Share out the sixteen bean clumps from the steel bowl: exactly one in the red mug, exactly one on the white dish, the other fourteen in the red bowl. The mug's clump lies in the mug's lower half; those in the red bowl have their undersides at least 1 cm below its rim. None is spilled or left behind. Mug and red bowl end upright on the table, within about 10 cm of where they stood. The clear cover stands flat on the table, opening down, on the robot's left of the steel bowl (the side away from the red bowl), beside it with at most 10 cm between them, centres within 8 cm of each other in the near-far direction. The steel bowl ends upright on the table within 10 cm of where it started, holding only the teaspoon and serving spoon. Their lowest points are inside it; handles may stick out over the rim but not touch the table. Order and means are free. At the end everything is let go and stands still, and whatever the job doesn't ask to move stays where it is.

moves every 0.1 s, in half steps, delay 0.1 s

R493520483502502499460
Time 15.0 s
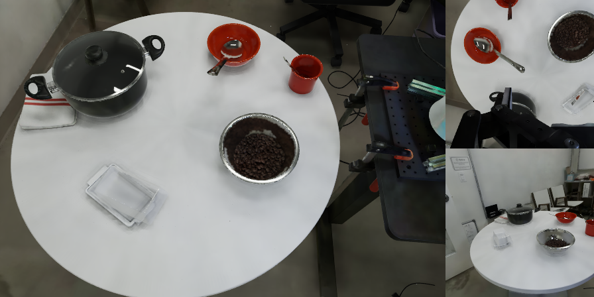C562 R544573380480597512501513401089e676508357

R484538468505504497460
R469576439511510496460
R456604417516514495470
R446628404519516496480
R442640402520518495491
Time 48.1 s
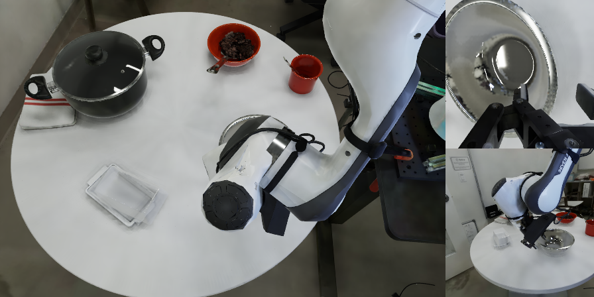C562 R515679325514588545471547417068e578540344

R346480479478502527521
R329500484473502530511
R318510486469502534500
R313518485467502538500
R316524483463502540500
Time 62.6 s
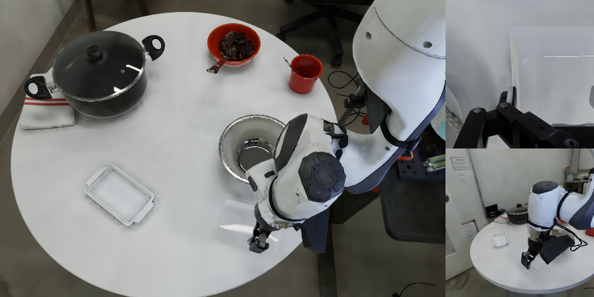C562 R522694303482598505474500403082e583538334

R481512488
R488512491
R493508495
R497504499
hold
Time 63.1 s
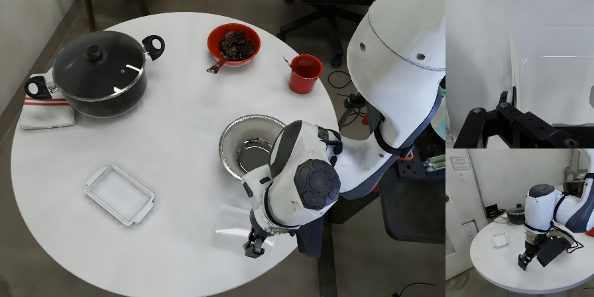C562 R519696301481598505475500403082e582540333

R500496504
R502494503
R502494503
R504494502
R504494502
R504494502
R504494502
R504494502
R504496502
R504496502
R505498504
R505498504
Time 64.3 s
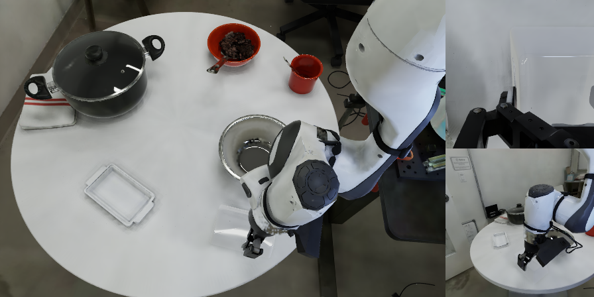C562 R519696301480598505475500403082e582540332

R505500504
R504500502
hold
R502500499500500500514
R500500500500500500507
R500500500500500500507
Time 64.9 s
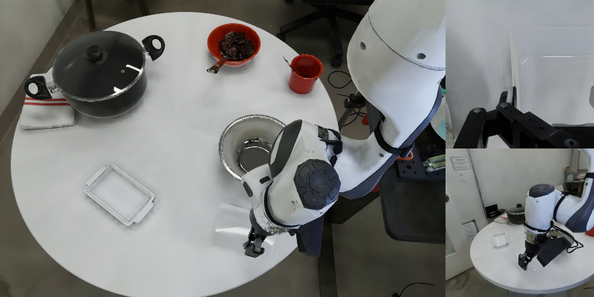C562 R520696301481598505475500403084e582540333

hold
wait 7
R499474498
R499450498
R498414501
R500388504
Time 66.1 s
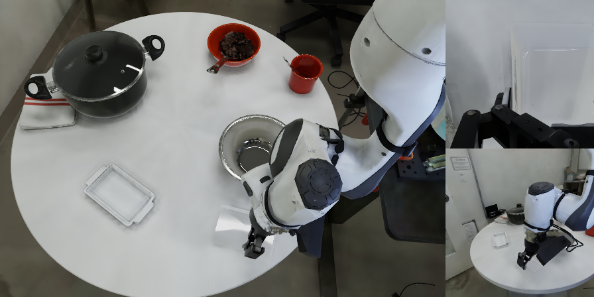C562 R519693301480598506475501403089e583537334

R499382531499506498460
R499386554499512498460
R494408596499532498460
R491428628500548500470
R486448650500556500480
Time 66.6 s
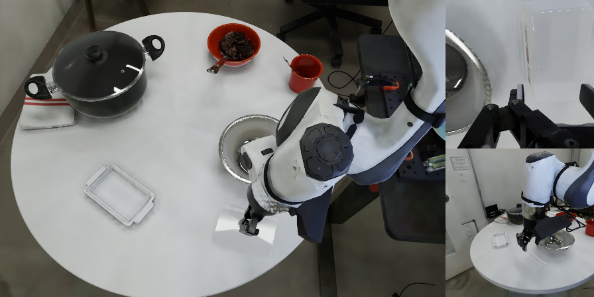C562 R516674309480598509464501407060e591525342

R482458659500560500491
R480468656498564501500
R477474648498568501500
R478480640499574503500
R477484634501578502500
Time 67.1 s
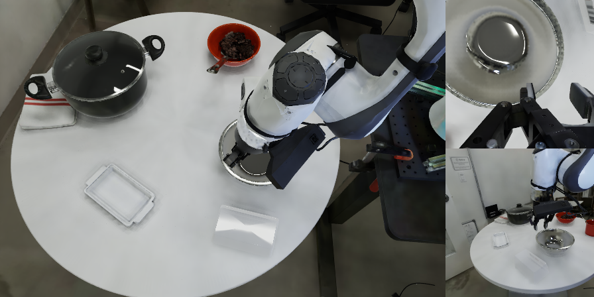C562 R512667339485597518430502428045e596519350

R475488631501580502500
R466490629502580503500
R463494619502580503500
R461498608502580503500
R459506600502580503500
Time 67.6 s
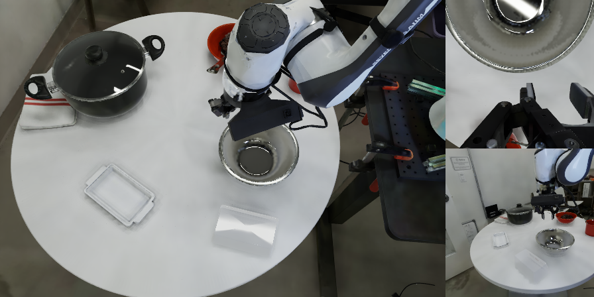C562 R511663365495597526404503472045e596519355

R457512597502580503500
R452518616502562503500
R446520638501546502500
R445524643501532502500
R448524641500526500500
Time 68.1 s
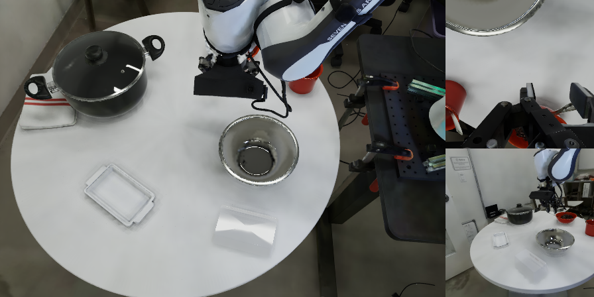C562 R507662387505596528401501513045e592522358

R450526617500518500500
R454526596497512499500
R458524566497506499500
R463522547
R468518528
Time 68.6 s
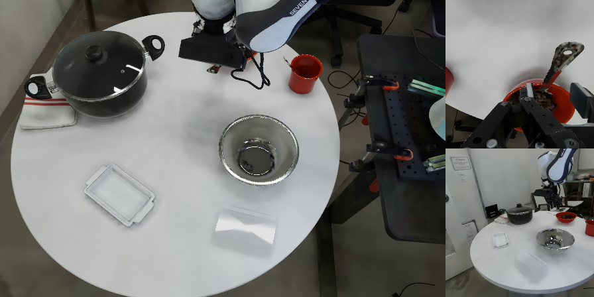C562 R504664407508596528404500527045e587527365

R471516514
R476516507
R478514506
R480514505
R480514505
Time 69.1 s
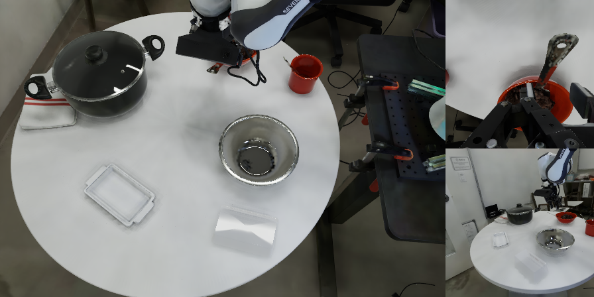C562 R502664409508596528404500527045e586528365

R482512506
R487510505
R493506504
hold
hold
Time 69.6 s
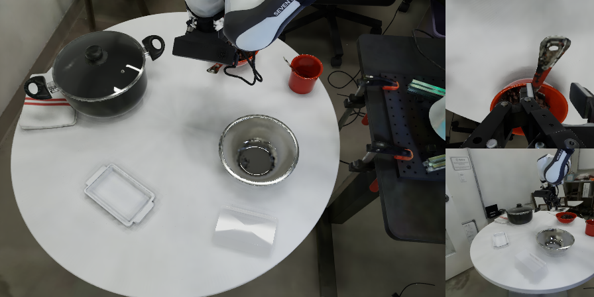C562 R500666410508596527403501525045e584531366

R502496496
R502496496
R502498496
R502498496
R502498496
R502496496
R503496498
R503496498
R503496498
R503496498
R503498498
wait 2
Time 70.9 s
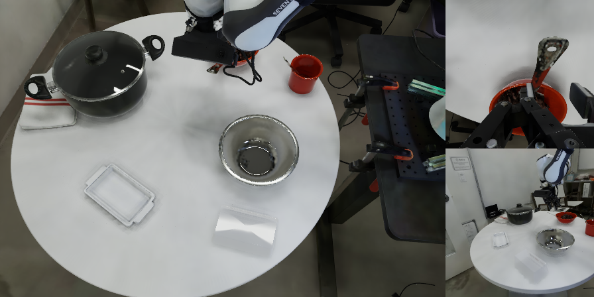C562 R499666410508596527403501525045e584531366

R504500500
R504500500
R509520507500506500500
R514538513500508500500
R513556518501510502500
R508568521501508502500
R499576522502506503500
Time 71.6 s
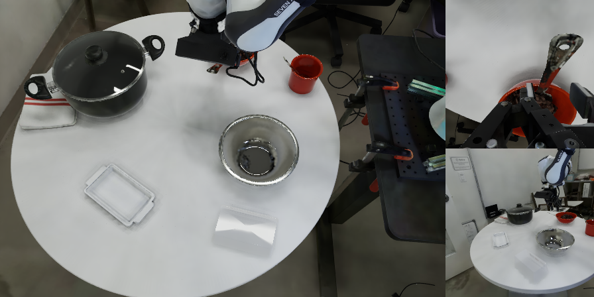C562 R503670411511596526404503529045e583532367

R493578523503502505500
R487570521503502505500
R482558520503500505500
R477540516504500507500
R473528513504500507500
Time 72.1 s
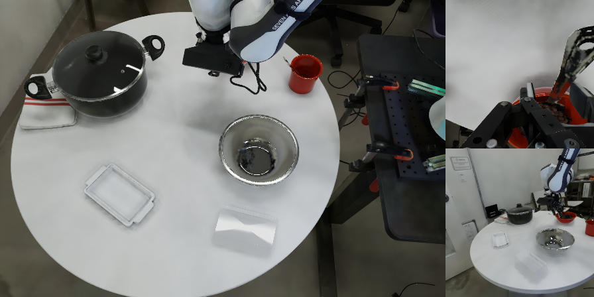C562 R506679413512596525405504530045e580536368

R474520511504500507500
R474516511503500505500
R474514511503500505500
R474514511503500505500
R478514510503502505460
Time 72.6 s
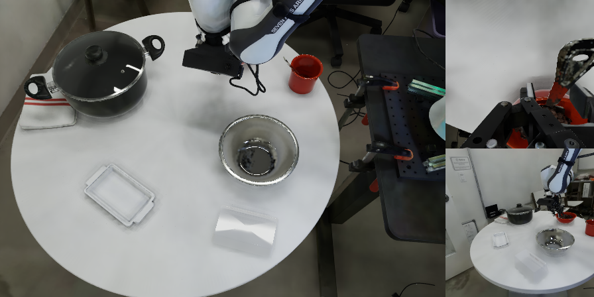C562 R504680414510596526404503529045e579538368

R484512509502502503460
R492508507501500502460
R498502504501500502468
R500498500500500500479
R503496501500500500480
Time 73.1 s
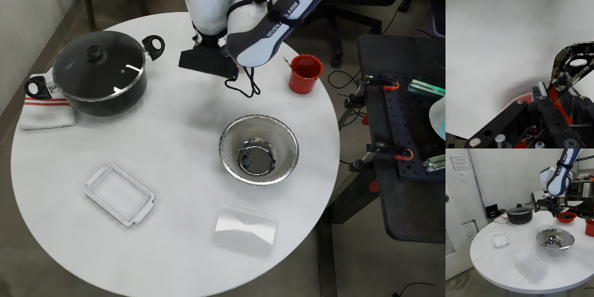C562 R502682415509596526405501530021e577540368

R503496501500500500480
R503496501
R504496500
R503496498
R503496498
R503496498
R503496498
R503496498
R503498498
R503498498
R503498498
R503498498
R503498498
R503498498
R503498498
R503498498
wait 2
R500484496488500503490
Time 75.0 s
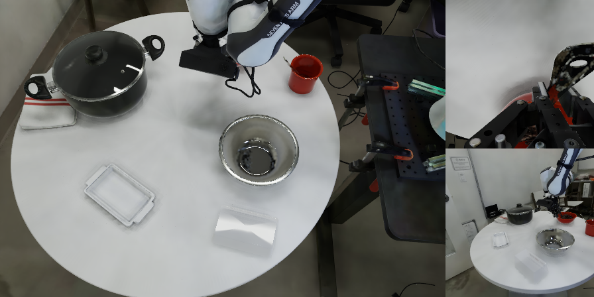C562 R503682415509596526405501530021e578539369

R498470492476500507490
R495450491460498512490
R497436495451498515490
R501426502446498518490
R505422504445498516490
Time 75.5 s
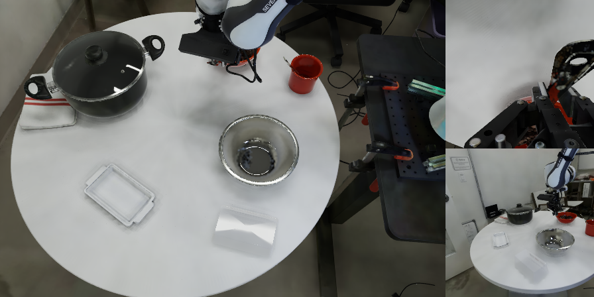C562 R502675414502600506405500531020e583534377

R509422507442496515490
R509422507442496515490
R505418509446496515490
R499412510451496515490
R489404502467496510490
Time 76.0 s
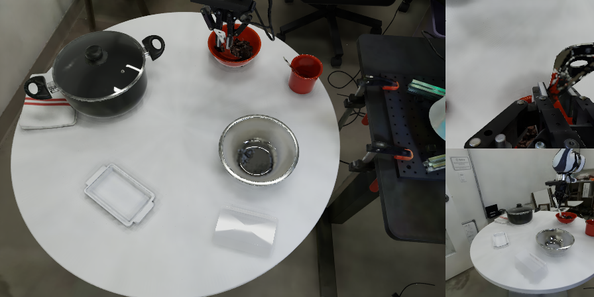C562 R505663417493597477405501532020e594528389

R483398494481496507490
R479398484492496502490
R481400479
R484418484
R489436490
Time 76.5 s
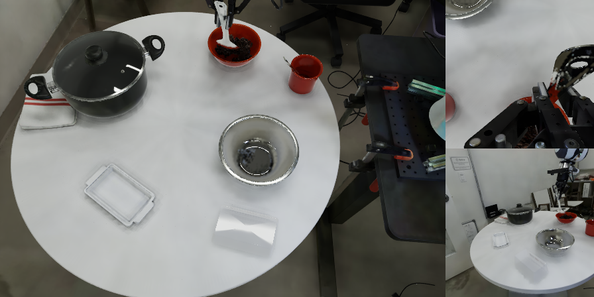C562 R504647416490594469404499529020e601523390

R493460495
R494478497
R492490498
R492494498
R492494498
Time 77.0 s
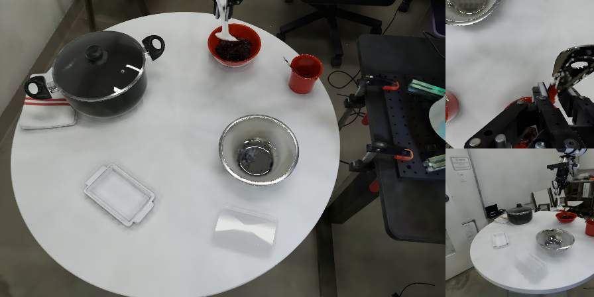C562 R504641415490594468404500529020e603520388

R491494501
R489494502
R490498503
R493502504
R496506505
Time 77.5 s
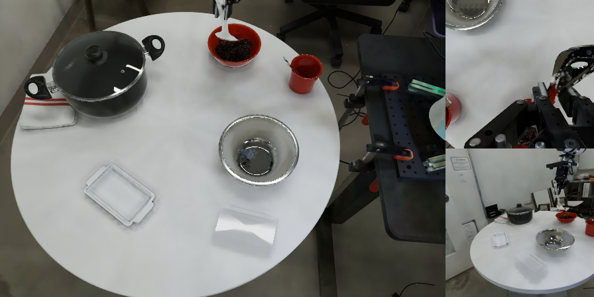C562 R503639414491594467405501530020e603520388

R499508505
R500506504
hold
hold
hold
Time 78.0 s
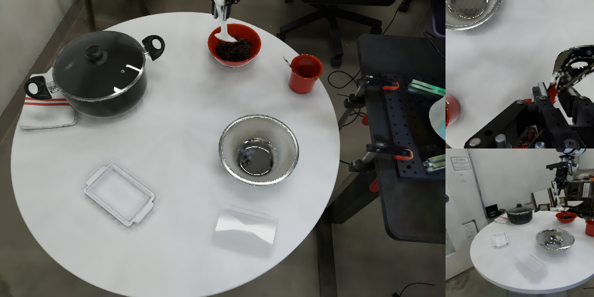C562 R502641415490594466405501530020e602521388

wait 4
R507498477504498500490
R511500452506496499490
R520500407511494498490
R531502371514494496490
R540500342518494499490
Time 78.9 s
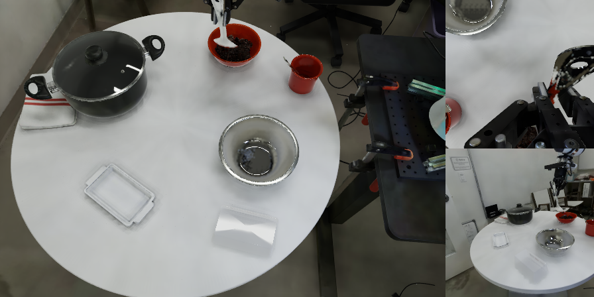C562 R502641406493594467404502526020e603519385

R547498331521494500490
R553496330521494500490
R558496334521496500490
R557498339522496501490
R556498342520496502490
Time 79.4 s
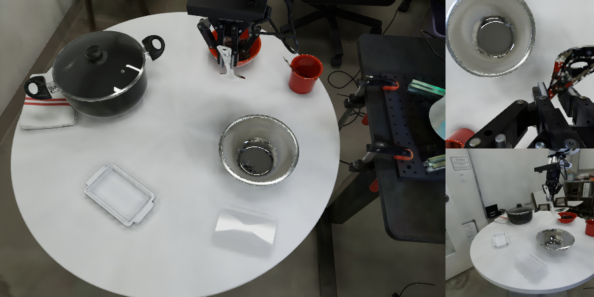C562 R507642375498597474402503520020e606514373

R552506347522494501490
R549512353523492503490
R542526366524496502490
R537538374523500503490
R533556386523502503490
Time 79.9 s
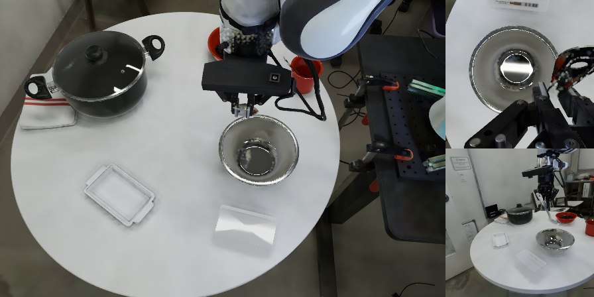C562 R515644343502599489401504514020e608511362

R526570390521504504490
R522586395520504502490
R518596399520504502490
R511592415519504501490
R501582427519502501490
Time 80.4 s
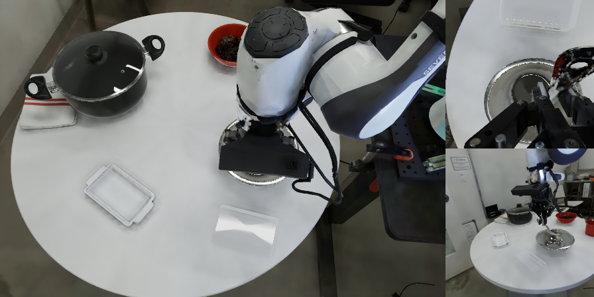C562 R522657323504600504401503514020e602515355

R492574451514502504490
R489570469509502504490
R489570490506504503490
R488570503504502502490
R488564507
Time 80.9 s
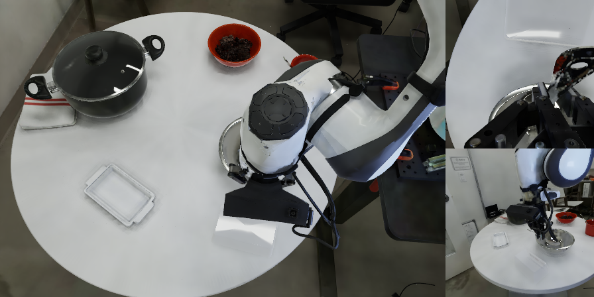C562 R523668318504599511401503515020e594521349

R490558506502502503490
R490542499
R490526494501502506490
R489512490500500507490
R490506492500500507490
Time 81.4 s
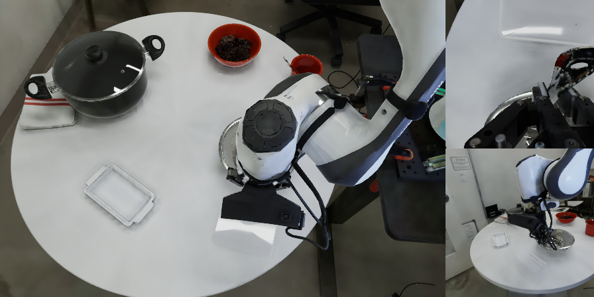C562 R523676320505599513401503516020e590525348

R493504492
R494506494
R497506495
R500506496
R503504498
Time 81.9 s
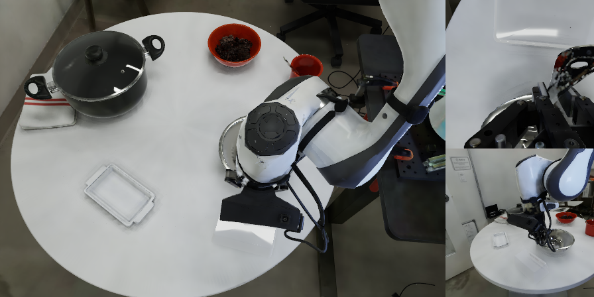C562 R521677319503599513401501516020e590525347

R503502501
R504502500
R504502500
R504500500
R504500500
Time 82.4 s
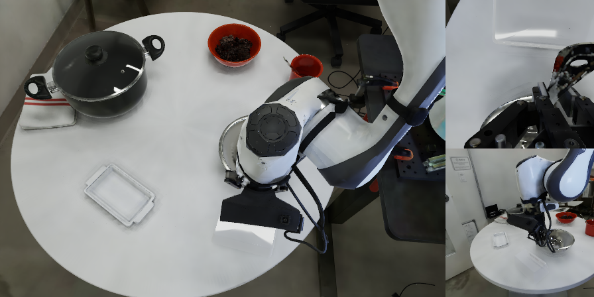C562 R521677319502599513401500516020e589526346

R504500500
hold
hold
hold
hold
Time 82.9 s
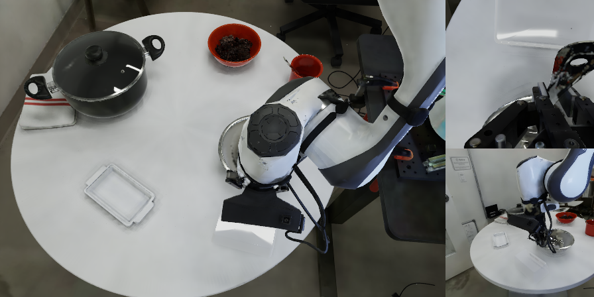C562 R522677319502599513401500515020e589526346

hold
R500498500499500498525
R500498500499500498525
R500498500499500498525
R500498500499500498516
R500498500499500498506
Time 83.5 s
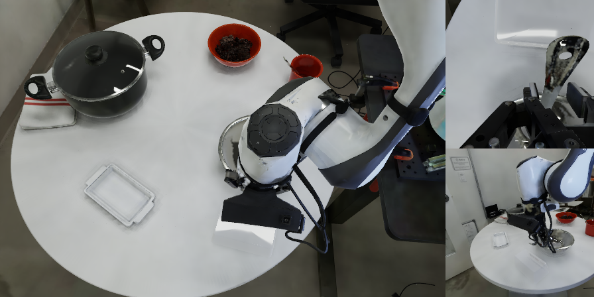C562 R522677319502599513401500515045e589526346

hold
hold
hold
hold
hold
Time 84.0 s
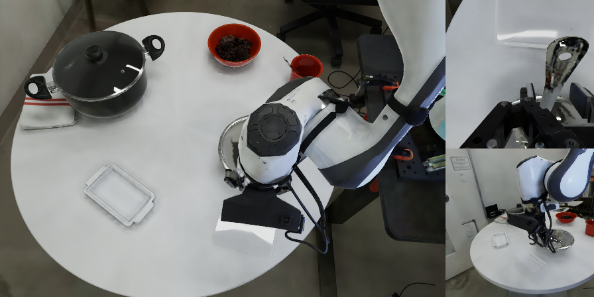C562 R522677319503599512401501516045e589526346

hold
hold
R499470498
R499442494
R503412512503496501491
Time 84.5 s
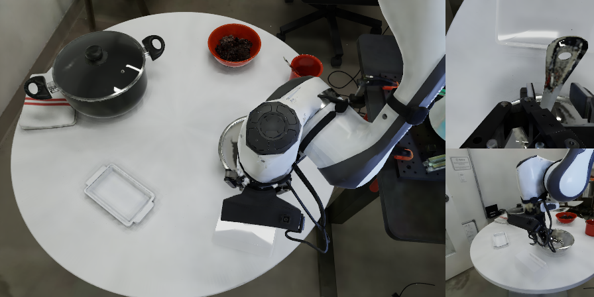C562 R522676318503599511401501516045e590525347

R508392530503494501491
R520408562503470501493
R534430586503446501500
R552456620503428501500
R561468643503418501500
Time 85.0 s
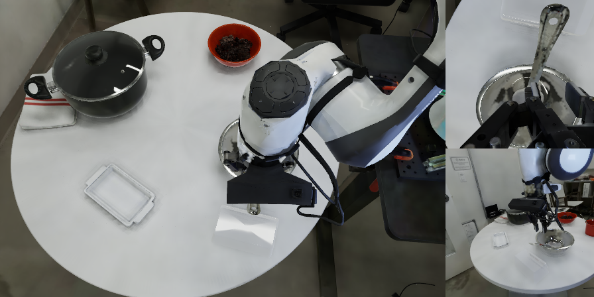C562 R522661328502599513400502494036e601516352

R559476648502414503500
R557478645501414506500
R552478629501414506500
R549480615500412507500
R545480608500410507500
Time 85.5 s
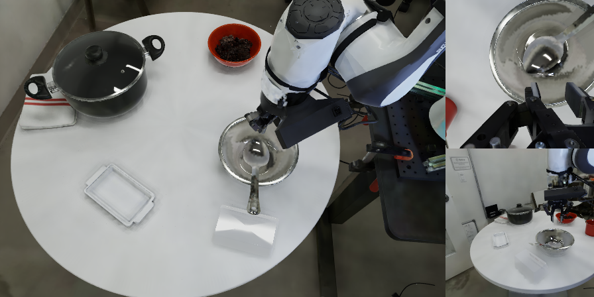C562 R531658354495599512417503444036e611510360

R543482609501410509500
R540484600501412509500
R535486588500412507500
R531486577500412507500
R528488572500410507500
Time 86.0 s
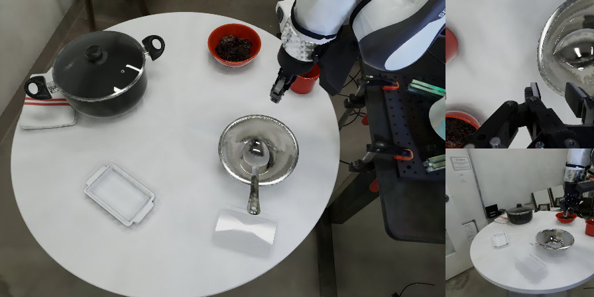C562 R536657372489599506454501411036e618507365

R530488587502416508500
R536490604502420508500
R542494631502432508500
R546498649502442508500
R544502646504452507500
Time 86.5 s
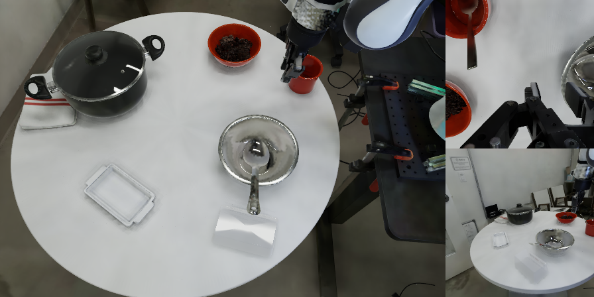C562 R542656389486599499498498400036e621506368

R541504634504462507500
R527504598503472505500
R511506563501480502500
R497506530500488500500
R489504513500494500500
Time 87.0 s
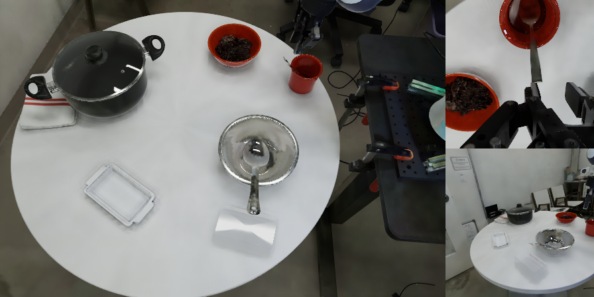C562 R549656407484599498514500401036e623506372

R488504507
R490504506
R490504506
R490504506
R491504505
R493504504
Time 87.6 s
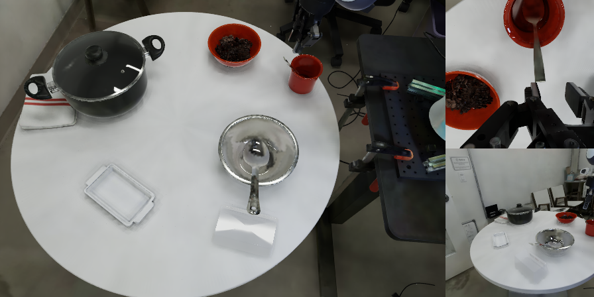C562 R549657408483599498516500401036e622507373

R497502502
hold
hold
hold
hold
